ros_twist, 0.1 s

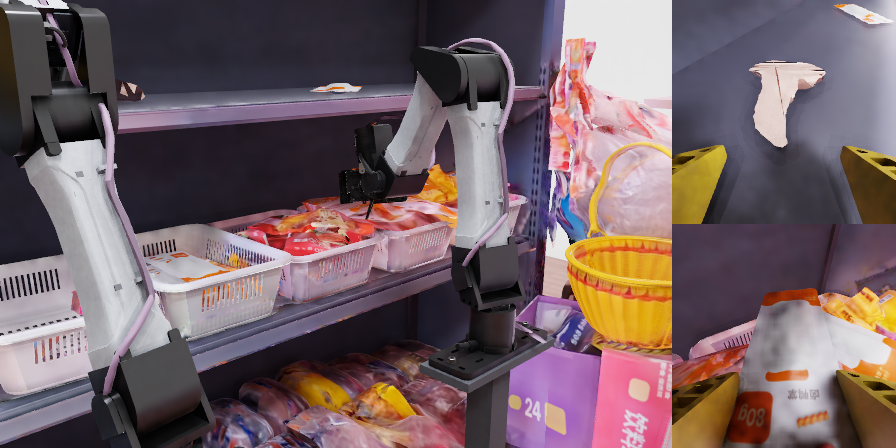R 429 -448 157, 72 -66 -23, -66 -74 7, 75. L 436 165 375, 39 -80 -47, -89 -45 3, 94. Camera -482 489 412, 71 -66 -25, -68 -73 0

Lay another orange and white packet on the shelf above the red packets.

right_twist: {linear: {x: 0.000, y: 0.000, z: 0.000}, angular: {x: 0.00, y: 0.00, z: 0.00}}
right_gripper: {position: 0.073}
left_twist: {linear: {x: 0.000, y: 0.000, z: 0.000}, angular: {x: 0.00, y: 0.00, z: 0.00}}
left_gripper: {position: 0.094}
